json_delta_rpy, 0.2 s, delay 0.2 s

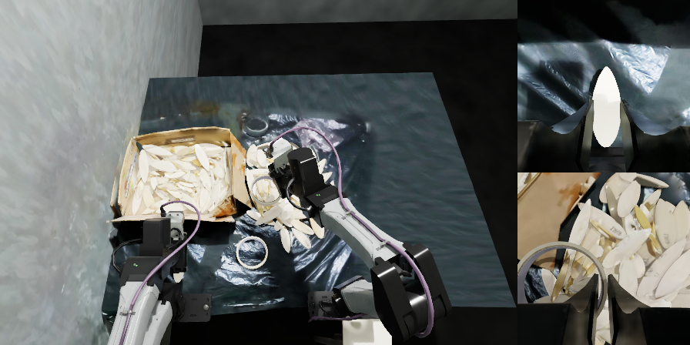R 331 -55 119, 64 47 -61, 58 -81 -1, 10. L 124 227 35, 41 -2 -91, -2 -100 2, 27. Camera -48 -10 918, 45 1 -89, -1 -100 -1

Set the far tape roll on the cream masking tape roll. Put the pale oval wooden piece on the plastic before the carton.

{"right": {"position": {"x": -29.1, "y": 4.2, "z": -4.5}, "rotation": {"roll": -0.1, "pitch": 0.2, "yaw": 1.0}, "grip": 0.00}, "left": {"position": {"x": 1.1, "y": 0.4, "z": 1.1}, "rotation": {"roll": 0.2, "pitch": 0.0, "yaw": -0.3}, "grip": 0.00}}
